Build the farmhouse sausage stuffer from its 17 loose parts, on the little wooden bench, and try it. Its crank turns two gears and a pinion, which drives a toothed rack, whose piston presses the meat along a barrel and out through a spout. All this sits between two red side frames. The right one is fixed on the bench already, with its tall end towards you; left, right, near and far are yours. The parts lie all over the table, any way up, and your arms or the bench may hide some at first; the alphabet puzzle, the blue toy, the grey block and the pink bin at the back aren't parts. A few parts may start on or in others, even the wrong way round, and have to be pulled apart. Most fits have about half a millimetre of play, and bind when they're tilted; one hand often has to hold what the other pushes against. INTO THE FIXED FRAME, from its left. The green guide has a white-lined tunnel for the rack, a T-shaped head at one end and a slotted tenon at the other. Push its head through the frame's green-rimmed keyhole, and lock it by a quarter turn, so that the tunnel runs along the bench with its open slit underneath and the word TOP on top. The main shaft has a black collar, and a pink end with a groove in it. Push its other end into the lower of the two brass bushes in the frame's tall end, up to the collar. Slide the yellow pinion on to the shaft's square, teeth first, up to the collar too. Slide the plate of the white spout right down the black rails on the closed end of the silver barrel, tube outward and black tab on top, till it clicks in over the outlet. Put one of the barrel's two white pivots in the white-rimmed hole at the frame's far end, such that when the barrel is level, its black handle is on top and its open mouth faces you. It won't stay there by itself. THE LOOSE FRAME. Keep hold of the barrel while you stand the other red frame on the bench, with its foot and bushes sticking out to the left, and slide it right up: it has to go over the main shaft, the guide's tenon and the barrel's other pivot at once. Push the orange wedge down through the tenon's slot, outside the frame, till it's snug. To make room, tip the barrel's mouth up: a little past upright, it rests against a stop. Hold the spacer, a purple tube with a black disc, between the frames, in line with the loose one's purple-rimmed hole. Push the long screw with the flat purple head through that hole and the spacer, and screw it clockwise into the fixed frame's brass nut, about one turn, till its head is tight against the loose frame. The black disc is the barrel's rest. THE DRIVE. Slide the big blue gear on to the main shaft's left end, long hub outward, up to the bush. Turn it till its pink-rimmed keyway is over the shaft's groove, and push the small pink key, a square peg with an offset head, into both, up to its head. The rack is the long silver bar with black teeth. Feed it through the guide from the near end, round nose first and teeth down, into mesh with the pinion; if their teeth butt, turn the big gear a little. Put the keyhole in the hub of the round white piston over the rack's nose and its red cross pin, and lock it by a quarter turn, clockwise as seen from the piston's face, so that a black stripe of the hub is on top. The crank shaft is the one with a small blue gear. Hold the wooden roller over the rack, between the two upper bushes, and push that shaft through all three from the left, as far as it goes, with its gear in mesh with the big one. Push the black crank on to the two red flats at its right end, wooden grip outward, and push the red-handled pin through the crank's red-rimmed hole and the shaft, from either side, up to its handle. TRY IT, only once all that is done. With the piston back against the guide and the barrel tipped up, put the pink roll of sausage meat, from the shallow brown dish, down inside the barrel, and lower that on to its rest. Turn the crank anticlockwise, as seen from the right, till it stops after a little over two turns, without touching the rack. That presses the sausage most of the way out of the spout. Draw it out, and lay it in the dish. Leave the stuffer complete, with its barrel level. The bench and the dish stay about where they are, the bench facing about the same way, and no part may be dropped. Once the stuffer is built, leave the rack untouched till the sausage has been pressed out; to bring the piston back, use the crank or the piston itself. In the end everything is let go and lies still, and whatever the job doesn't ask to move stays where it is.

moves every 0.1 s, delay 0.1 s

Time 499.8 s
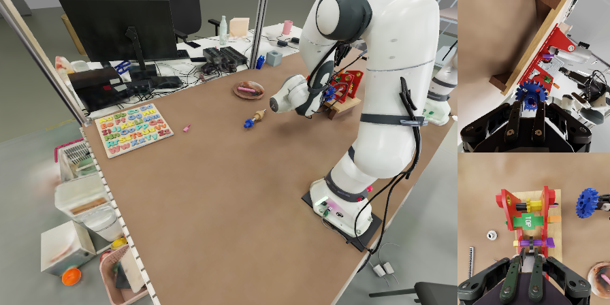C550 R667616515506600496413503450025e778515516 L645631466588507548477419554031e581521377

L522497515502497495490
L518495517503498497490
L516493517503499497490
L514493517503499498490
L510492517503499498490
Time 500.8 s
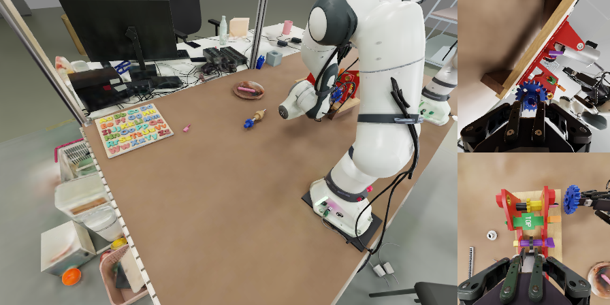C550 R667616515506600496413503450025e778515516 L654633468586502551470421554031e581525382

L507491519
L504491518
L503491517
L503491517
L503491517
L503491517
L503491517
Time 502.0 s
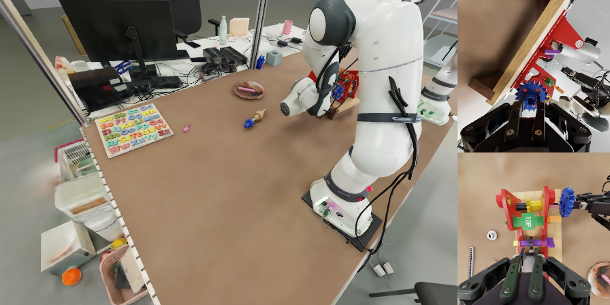C550 R667616515506600496413503450025e778515516 L657631472586501551470420552031e582526383

L498499501
L498499501
L498498501
L498498500
L498498500
L498498500
L498499500
L498498500
L498498500
L498499500
L498499500
L498499500
L498499500
L498499500
L498498500
L499498500
L500498499
L501498499
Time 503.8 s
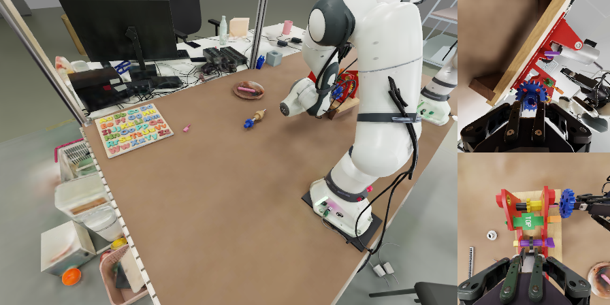C550 R667616515506600496413503450025e778515516 L656632473586501551470420552031e582526384

L501497499
L501497499
L501497499
L501497499
L501497499
L501498499
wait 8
L502499501
L505499503499500499490
L506499505
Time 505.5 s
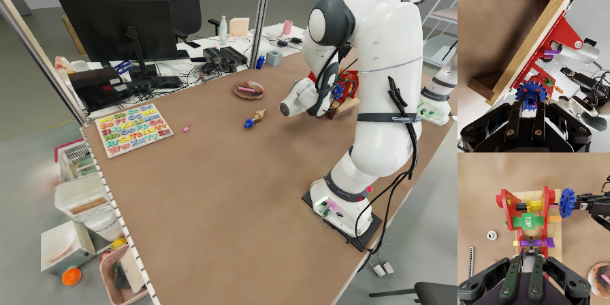C550 R667616515506600496413503450025e778515516 L657631473586500551469420551031e582526384

L507499506
L506499506
L505500506
L505501506
L505501506
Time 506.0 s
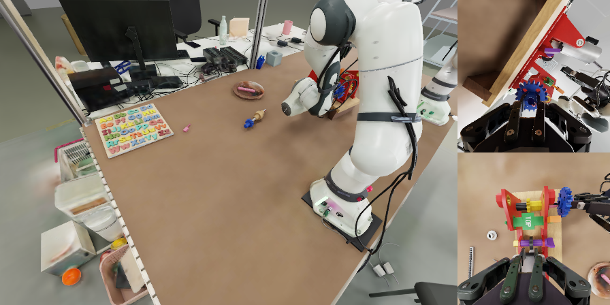C550 R667616515506600496413503450025e778515516 L659631473586499551469420551031e583526384

L505501506
L505501506
L505502506
L505502506
L506502506
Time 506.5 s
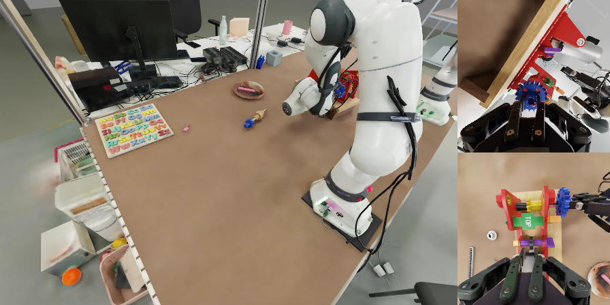C550 R667616515506600496413503450025e778515516 L660630474586499551468420551031e584527385

L507502506
L506502506
L506502505
L505502505
L505502504
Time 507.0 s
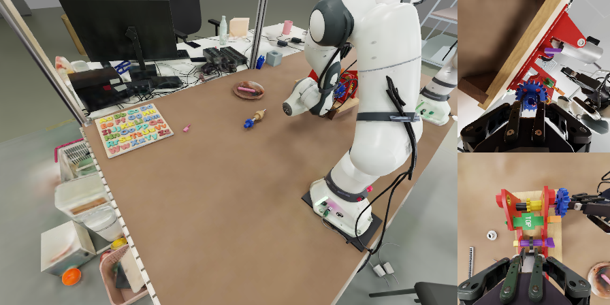C550 R667616515506600496413503450025e778515516 L660631475586498552468421551031e584527386

L505502504
L505502504
L505502504
L505501504
L504501504
L503501503
L502501502
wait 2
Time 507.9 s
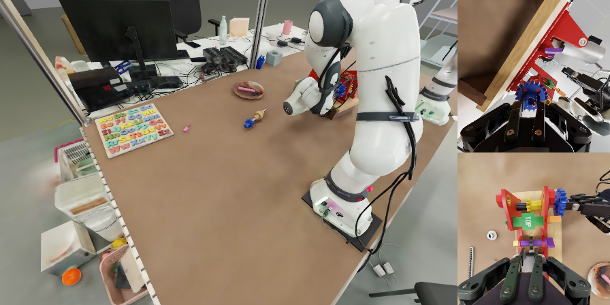C550 R667616515506600496413503450025e778515516 L662631476586499551468420552031e584528386

hold
L502500502
L503500502
L504501503
L505501503
L505501504
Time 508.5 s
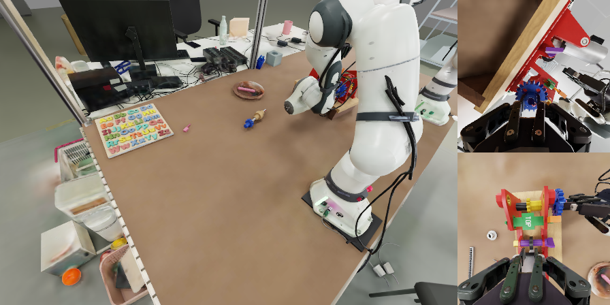C550 R667616515506600496413503450025e778515516 L663631476586500551469421552031e584528386

L506501504
L506501504
L505501504
L505501503
L504501503
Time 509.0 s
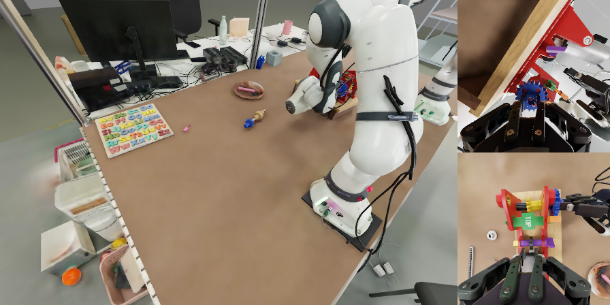C550 R667616515506600496413503450025e778515516 L665631478586500551468421552031e584529387

L503501502
L502501502
L500501501
L499501500
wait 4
L499501500500500500514
L499501500500500500513
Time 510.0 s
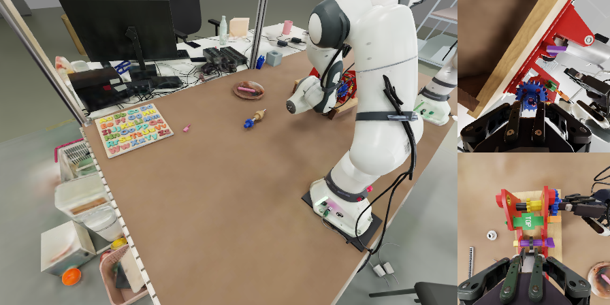C550 R667616515506600496413503450025e778515516 L666631478586500551468421552031e584529388

L499501500500500500513
L499501500500500500506
hold
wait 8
L487500492
L474500484
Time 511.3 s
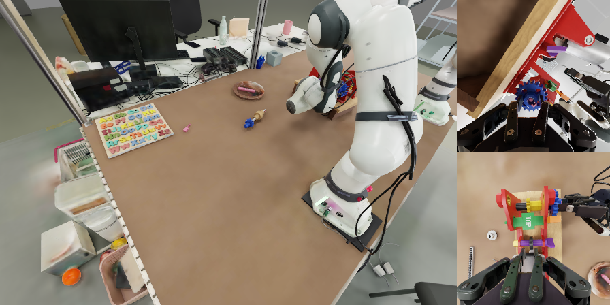C550 R667616515506600496413503450025e778515516 L665631478586499551468421552044e584529387

L462499478500501502500
L456497471501503503500
L461492471501504503500
L461488472502507505500
L462486473502509508500
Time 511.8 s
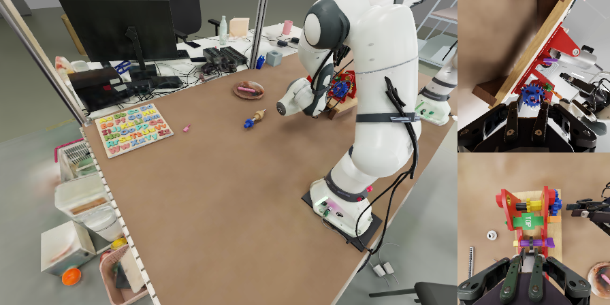C550 R667616515506600496413503450025e778515516 L651634475586503552471419552044e580528384

L459486473503511510500
L470486478502509508500
L469486480502509508500
L468487480502510508500
L462488479502511509500
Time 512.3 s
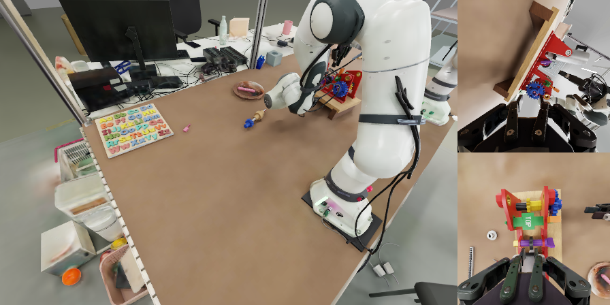C550 R667616515506600496413503450025e778515516 L637633470589512544486415551044e579523378

L469488482502508507500
L467489482502508507500
L466490480502510508500
L461490479502511509500
L470490482501509506500
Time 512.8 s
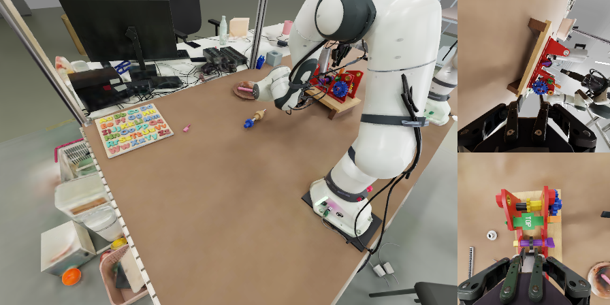C550 R667616515506600496413503450025e778515516 L623633466591522536502412548044e579521375

L469490482501509507500
L467491480501510508500
L461492479502511509500
L470491482501508506500
L468491481501508506500
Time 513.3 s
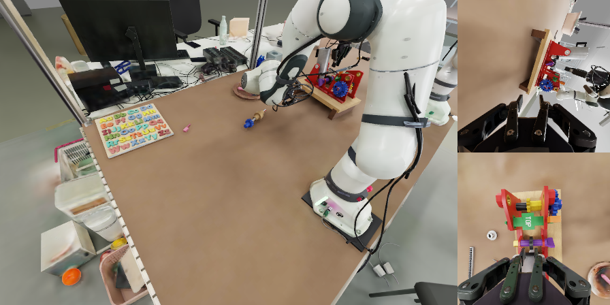C550 R667616515506600496413503450025e778515516 L608633463590532529517412544044e578520372

L467493479501510507500
L461493477501511509500
L470492481501509507500
L468492481501509507500
L467493479501510507500
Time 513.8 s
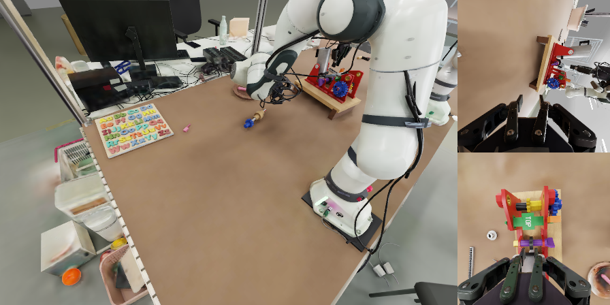C550 R667616515506600496413503450025e778515516 L594633459588542522531414540044e576520371

L461494477502512509500
L470494480502510506500
L468494480502510506500
L466496479502511507500
L460497477503512508500
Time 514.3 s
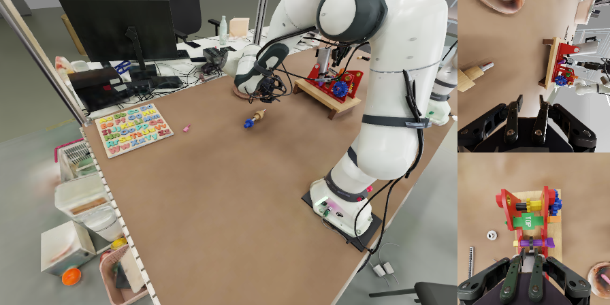C550 R667616515506600496413503450025e778515516 L581633456584553516545418535044e575520370

L470497480502510506500
L468498480502510506500
L466500479502511506500
L460500478503513507500
L469500481502511505500
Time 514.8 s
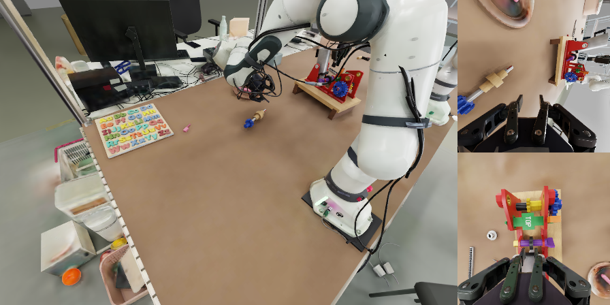C550 R667616515506600496413503450025e778515516 L567633452577563510559424528044e574520369

L467500481502511505500
L464502480502511506500
L459502478502512507500
L469501481501510505500
L467501481501511505500
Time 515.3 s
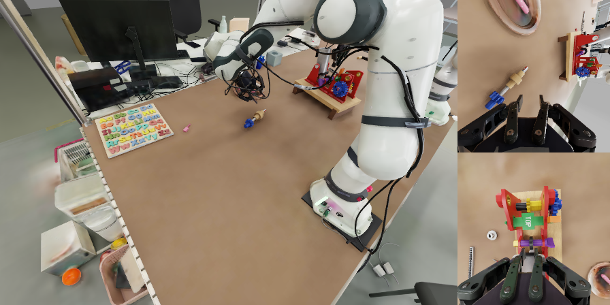C550 R667616515506600496413503450025e778515516 L552633448569572506570431520044e572521369

L465502480501512506500
L459502478501513507500
L468501481501510504500
L466502481501510505500
L463503479501511506500
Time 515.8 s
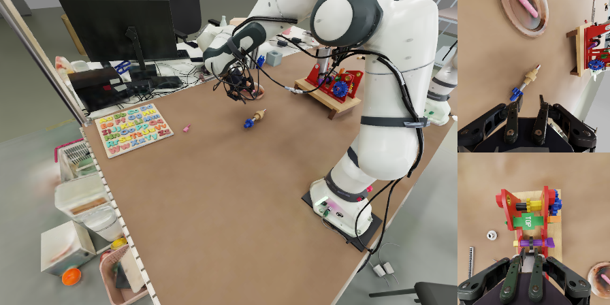C550 R667616515506600496413503450025e778515516 L538634445561579502579439511044e570523369

L458504478501512508500
L467503482501510506500
L465505483501510506500
L461507482501510508500
L455509481502511509500
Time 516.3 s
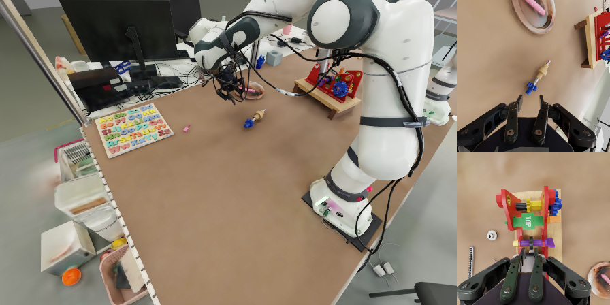C550 R667616515506600496413503450025e778515516 L525634441552585498585448501044e569524369

L465508484501509507500
L464509483501509507500
L460511483501510508500
L455513481502511509500
L465511483501509507500
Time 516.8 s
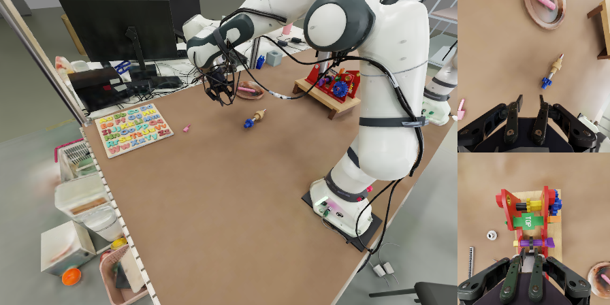C550 R667616515506600496413503450025e778515516 L511636438541591497591459492044e567525369

L464513483501509507500
L461514482501510508500
L456516481501511509500
L466513483500509506500
L465515483500509507500
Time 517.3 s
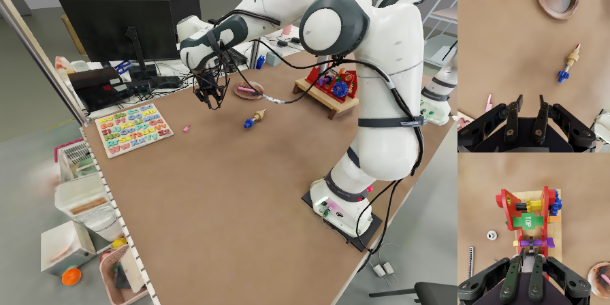C550 R667616515506600496413503450025e778515516 L496639434529596497594471482044e564527368

L461517482501510508500
L456519481501511509500
L467516482500509506500
L466518482500509506500
L463520482500509508500
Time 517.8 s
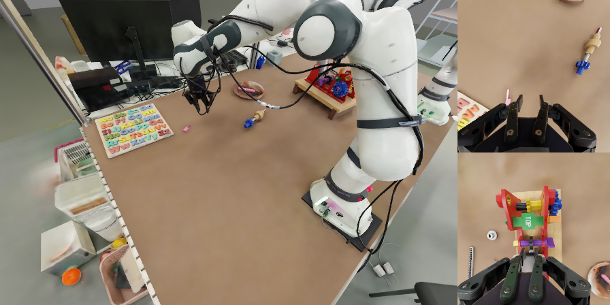C550 R667616515506600496413503450025e778515516 L483643431518598498595482473044e561530368

L460521482501510509500
L468519483500509506500
L472518483500508505500
L474516484499507504500
L476515485499507504500
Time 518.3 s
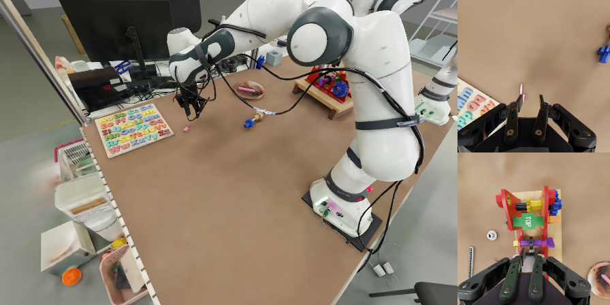C550 R667616515506600496413503450025e778515516 L472648429509600500594492466044e558533368

L479513486499506504500
L482512486499506503500
L485511487498505502500
L487510487498505502500
L487510487498504502500
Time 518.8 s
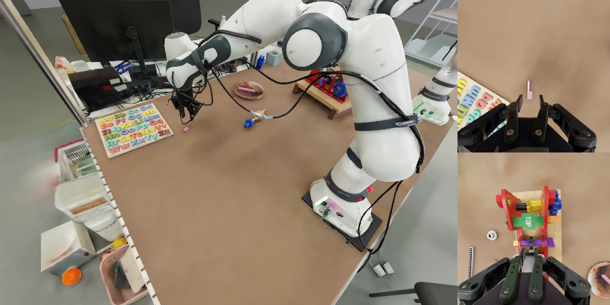C550 R667616515506600496413503450025e778515516 L465651427503600501592498462044e556536368

L488510487498504502500
L488511487498504501500
L491509487498504500500
L493508488498504500500
L495507488498503500500
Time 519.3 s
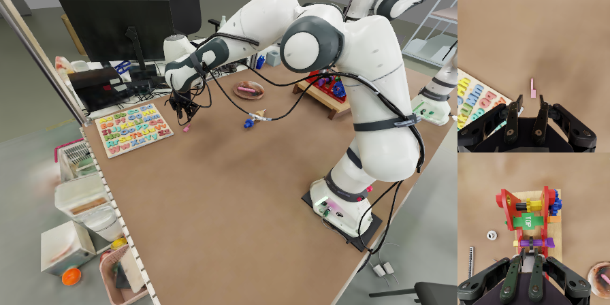C550 R667616515506600496413503450025e778515516 L462653427500600502592501460044e555537368

L497506489498503500500
L497506489498503499500
L498506489498503499500
L498506488498502499500
L498506489498502499500
L498506489498502499500
L498506489498502499500
L498506489498502499500
L498506489498502499500
L499506490498502499500
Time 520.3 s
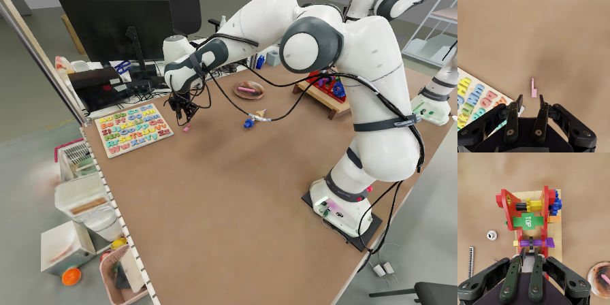C550 R667616515506600496413503450025e778515516 L461653426499600502591501459044e555537368

L500504493
L501502497
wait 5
L502499500
L502500500
L502500500
L502500500
L502500500
L502502498506500497500
L502504496513501495500
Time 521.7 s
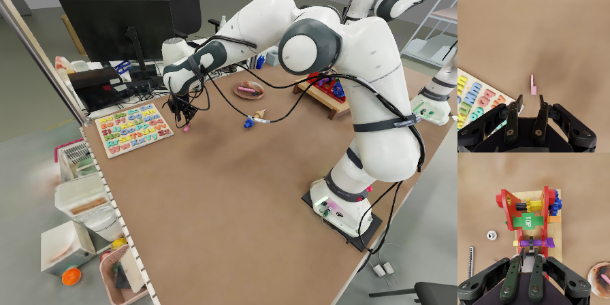C550 R667616515506600496413503450025e778515516 L460655424500600500591500458044e554538367

L501507494519500493500
L500508493523499492500
L501509493524499493500
L502509496525499493500
L504514501524499494500
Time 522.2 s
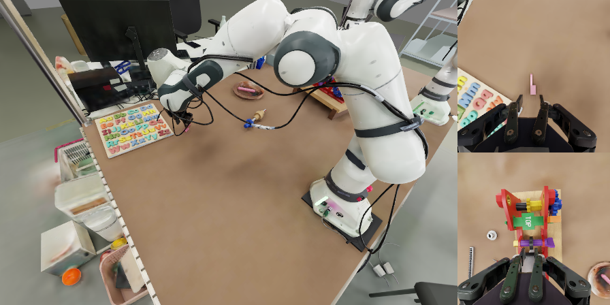C550 R667616515506600496413503450025e778515516 L459657421510597521590500456044e549539358

L505517504523499494500
L505515506517498496500
L504515509511498498500
L503512511507497500500
L503509514505497501500
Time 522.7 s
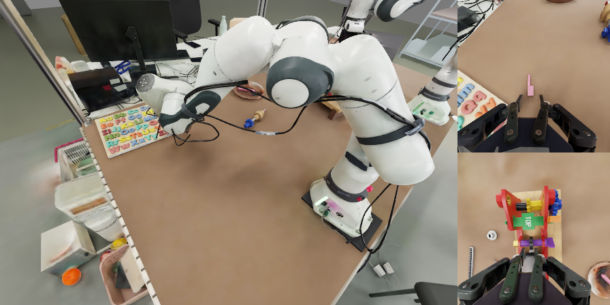C550 R667616515506600496413503450025e778515516 L460662420518589541590502455044e543543349

L502508512504497501500
L501508509503497501500
L501509507503497501500
L500510508503497501500
L500508507502497501500
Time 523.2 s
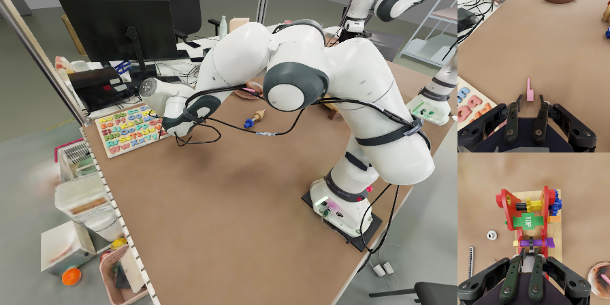C550 R667616515506600496413503450025e778515516 L461665422519588543589503455044e542545349

L499505506502497501500
L498502505502497501500
L498501505502497501500
L498501505502497501500
L498501505502497501500
L498501505502497501500
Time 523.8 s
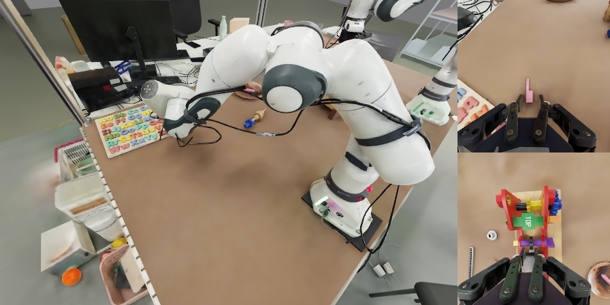C550 R667616515506600496413503450025e778515516 L462667423519588543590503456044e542546349

L498501504501498501500
L500501502
hold
hold
hold
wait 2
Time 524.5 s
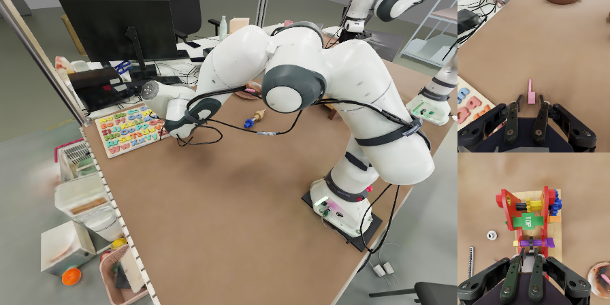C550 R667616515506600496413503450025e778515516 L461667424517588545590504457044e542546350

L502501499
L502501498
L502501498
L502501498
L502501498
L502501498
L502501498
L502501498
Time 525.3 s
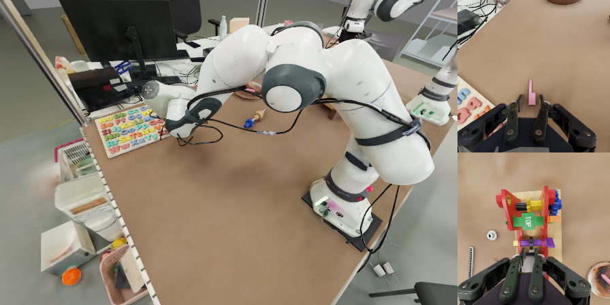C550 R667616515506600496413503450025e778515516 L461667425517588545590504458044e542546350

L502501498
L502501498
L502501498
L502501498
L502501498
L501501498
L501501498
L501501498
L501501498
L501501498
L501501498
L501501498
L501501499
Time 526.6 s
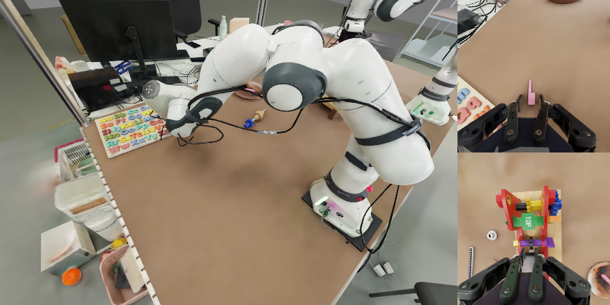C550 R667616515506600496413503450025e778515516 L461667424517588545591505458044e542546350

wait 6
L501501499500500500460
L501501499500500500460
L500501499500500500460
L497501501501500501470
L495499503501499501480
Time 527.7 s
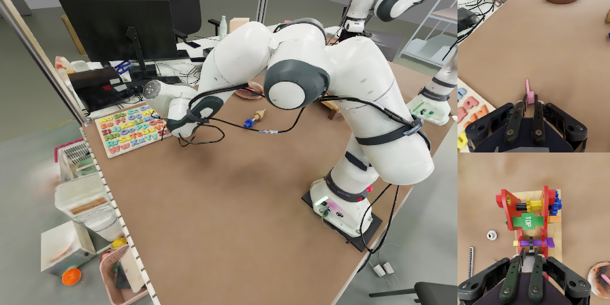C550 R667616515506600496413503450025e778515516 L463667423518588544590503457018e543544350

L494499503501499501485
L494499503501499501485
L494499503501499501485
L494499503
L494499503
L494499503
L494499503
L494499503
L494499503
L494499503
L494499503
L494499503
L494499503
L494499503
L494499503
L494499503
L494499503
L494499503
L494499503
L494499503
L494490503
L494480503
L501461505500500500490
L509443507499500498490
L529434512496501494490
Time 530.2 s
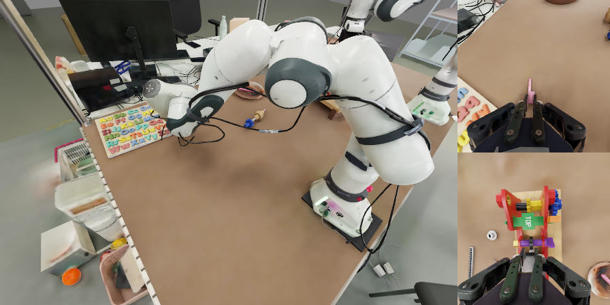C550 R667616515506600496413503450025e778515516 L463664423518588544590504457015e544543350

L546432516493502491490
L552441516491502490490
L551452514490501491490
L546461509489501492490
L532472504491500494490
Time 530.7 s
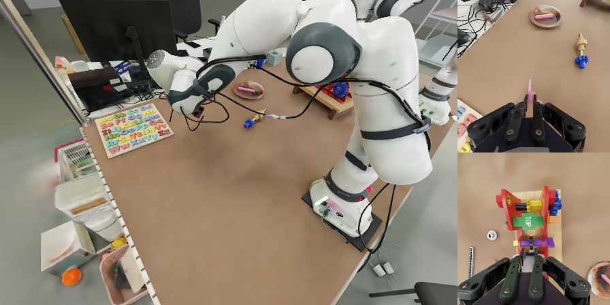C550 R667616515506600496413503450025e778515516 L479646429529588538588492453015e553531352

L531474504491500494490
L533474505491501493490
L538472507490501493490
L529475507492501495490
L531476508491501495490
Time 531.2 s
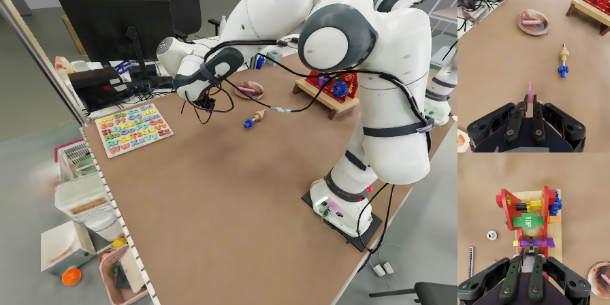C550 R667616515506600496413503450025e778515516 L493640431538588529585479451015e558526354

L534477508491501494490
L540477509490502493490
L530479508492501495490
L532480509491501495490
L535481509490501494490
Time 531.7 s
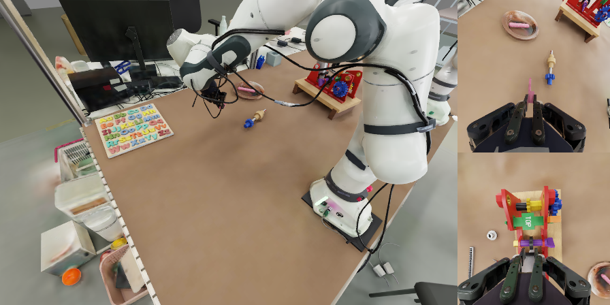C550 R667616515506600496413503450025e778515516 L506636433547586521581468451015e562523356

L541481511490502493490
L531483510492502496490
L532484510491502496490
L535484510490502495490
L541484511489502494490
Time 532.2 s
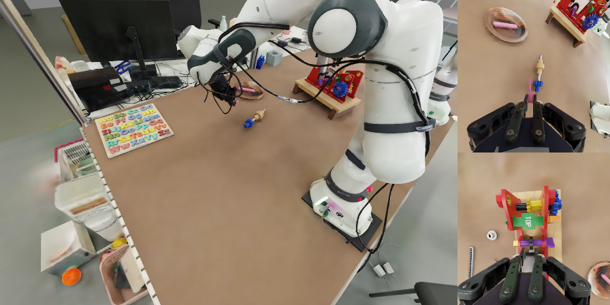C550 R667616515506600496413503450025e778515516 L521634436555583512576457451015e565522358

L531485510491502496490
L532486510491502496490
L534486510491502495490
L540485511490503494490
L530486510492502495490
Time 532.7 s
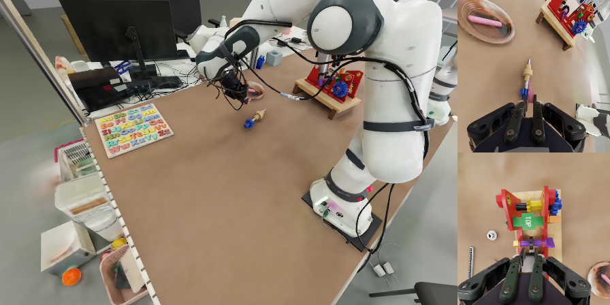C550 R667616515506600496413503450025e778515516 L535632439563578503570446453015e566522361

L532487512492502495490
L534488513491502494490
L540488516491502493490
L530489516493501495490
L532490518493501494490
